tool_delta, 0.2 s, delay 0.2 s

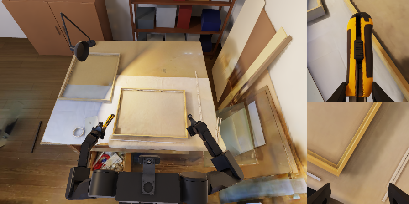R 294 1189 516, -6 93 36, 87 -12 47, 64. L -371 1245 554, 26 54 80, 89 18 -41, 28. Camera 1330, 0 85 53, 100 -1 0

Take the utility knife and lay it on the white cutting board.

R452552501501489526501 L469463480523497473472
